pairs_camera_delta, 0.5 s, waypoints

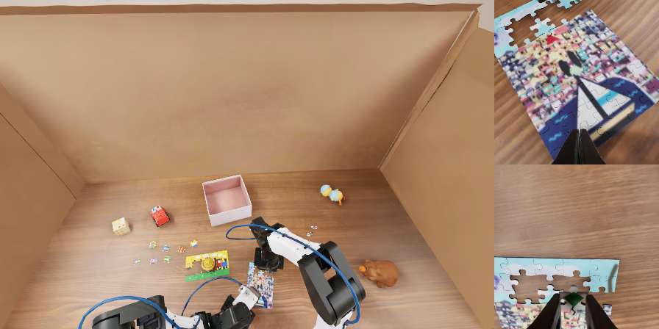R 74 390 843, -2 72 69, 99 10 -8, 18. L 8 483 777, 49 9 87, 74 48 -47, 2. Camera 909, -1 -70 -72

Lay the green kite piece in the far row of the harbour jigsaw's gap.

R: position x=+0 y=+9 z=+8 rotation rx=+0.8 ry=+1.4 rz=-1.1 grip=-1 | L: position x=-3 y=+4 z=+1 rotation rx=-0.5 ry=-0.8 rz=+0.7 grip=+1
